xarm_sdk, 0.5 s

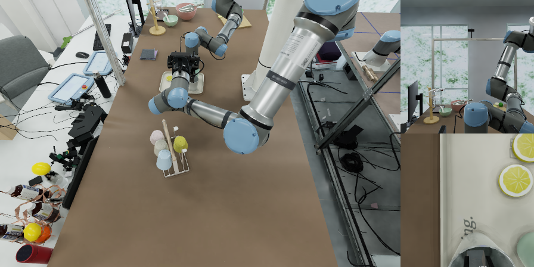R 473 26 71, 0 0 -100, -2 -100 0, 24. L 487 243 433, -1 -100 0, -100 1 0, 83. Camera 387 1109 1013, 2 -57 -82, -100 -4 1
right.set_servo_cartesian([472.9, 26.2, 70.7, 179.9, -0.1, -1.3])
right.set_gripper_position(227)
left.set_servo_cartesian([487.2, 243.5, 433.3, -95.5, -89.8, -175.3])
left.set_gripper_position(795)

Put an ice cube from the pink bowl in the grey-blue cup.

right.set_servo_cartesian([472.7, 23.7, 66.5, 180.0, -0.1, -1.8])
right.set_gripper_position(375)
left.set_servo_cartesian([487.1, 243.4, 433.5, -98.1, -89.8, -172.8])
left.set_gripper_position(793)
